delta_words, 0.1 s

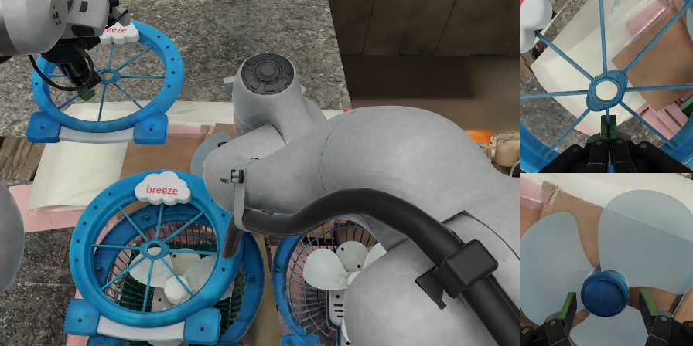R -4 887 548, -4 98 22, 97 -1 25, 74. L -308 781 627, 3 100 2, 70 -1 -71, 5. Camera 971, 0 86 51, 100 0 0

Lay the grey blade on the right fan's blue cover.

R left 7 down 6 away 13 tipaway 1 tipleft 1 close 40 L close 5
